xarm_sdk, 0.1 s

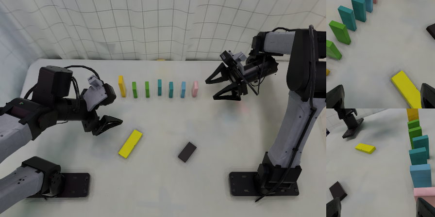R 282 -171 110, -27 91 -31, 93 16 -34, 76. L 192 136 131, 27 -72 -64, -91 -41 9, 76. Camera -91 4 738, 43 -2 -90, -1 -100 2
right.set_servo_cartesian([281.9, -170.6, 109.7, -132.3, -62.7, 55.4])
right.set_gripper_position(659)
left.set_servo_cartesian([191.7, 135.6, 130.7, 172.2, -49.5, -59.4])
left.set_gripper_position(655)

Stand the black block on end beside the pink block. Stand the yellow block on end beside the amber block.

right.set_servo_cartesian([244.1, -160.8, 115.5, -153.4, -60.0, 84.0])
right.set_gripper_position(662)
left.set_servo_cartesian([164.1, 137.7, 119.4, 173.2, -41.3, -45.4])
left.set_gripper_position(660)
